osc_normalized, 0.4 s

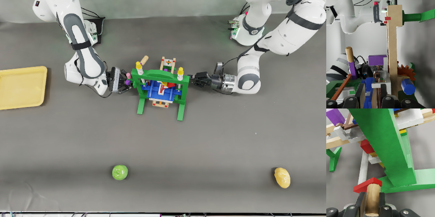R 349 -168 77, -13 74 -66, 92 -16 -36, 19. L 342 142 120, -17 -99 0, 1 0 -100, 22. Camera 827 39 1061, -32 -4 -95, 0 100 -4

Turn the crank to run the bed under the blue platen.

[-0.021, 0.004, -0.054, 0.000, 0.000, 0.000, 0.99, 0.000, 0.000, 0.000, 0.000, 0.000, 0.000, 0.48]
